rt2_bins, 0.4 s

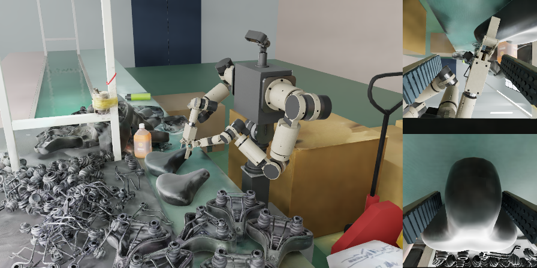R 387 -142 60, 27 1 -96, -3 100 0, 75. L 325 -31 169, 5 -91 -41, 100 6 -2, 75. Camera 948 1674 884, -32 -88 -34, -94 34 0

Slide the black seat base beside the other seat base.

0 122 127 176 128 128 128 1 128 128 128 128 128 128 0
